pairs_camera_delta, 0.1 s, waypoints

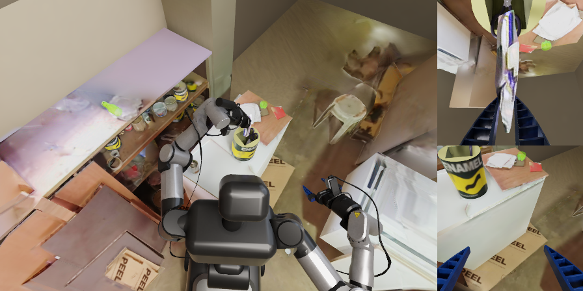R 470 192 1064, -28 -37 89, 94 -31 17, 102. L 151 -134 1082, 59 -1 81, -58 -71 41, 19. Camera 1245, 0 -48 -88

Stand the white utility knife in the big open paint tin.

L: position x=+0 y=+1 z=+4 rotation rx=+0.6 ry=-0.3 rz=+0.4 grip=-19
